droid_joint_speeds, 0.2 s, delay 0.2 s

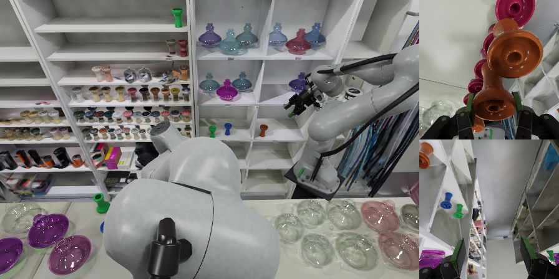R joints 4 -45 -72 -164 -10 138 86, 271 -679 364, 43 41 -80, -70 71 -1, 80. L joints 13 -26 -66 -146 -55 130 -80, 244 82 390, -11 -28 -96, 92 -38 1, 55. Camera -206 473 1136, 53 -55 -65, -72 -69 0

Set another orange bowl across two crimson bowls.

[0.70, 0.00, -0.78, 0.13, 0.17, 0.52, -0.13, 0.08, 0.00, 0.00, 0.00, 0.00, 0.00, 0.00, 0.00, 0.83]
